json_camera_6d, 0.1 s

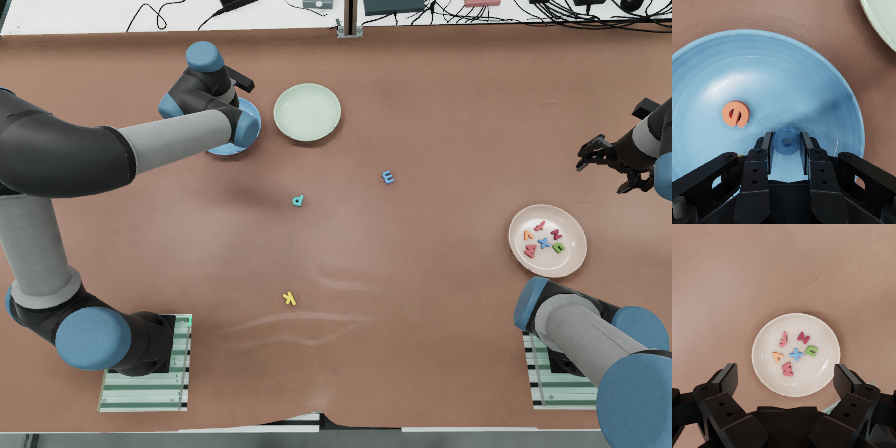R 568 -99 863, 1 33 94, 82 54 -20, 85. L -292 -281 1175, 2 33 94, 83 51 -19, 24. Camera 1046, -2 -33 -94
{"right": {"position": [0.568, -0.099, 0.863], "rotation": [0.579, -0.771, 0.266, 0.815, 0.542, -0.203], "gripper": 0.085}, "left": {"position": [-0.292, -0.281, 1.175], "rotation": [0.550, -0.792, 0.266, 0.835, 0.515, -0.195], "gripper": 0.024}}

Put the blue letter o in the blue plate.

{"right": {"position": [0.568, -0.099, 0.863], "rotation": [0.579, -0.770, 0.266, 0.815, 0.543, -0.203], "gripper": 0.085}, "left": {"position": [-0.295, -0.278, 1.179], "rotation": [0.547, -0.791, 0.273, 0.837, 0.512, -0.194], "gripper": 0.000}}
